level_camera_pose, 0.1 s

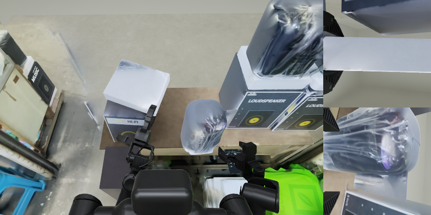R 335 976 383, -22 59 78, 96 2 26, 108. L -44 809 496, 32 -5 95, 3 -100 -7, 59. Camera 1258, -1 85 53, 100 1 0
R584744346478559578596502526108 L489702374532495595503400493059

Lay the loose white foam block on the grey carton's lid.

L491702379524496597502400495040
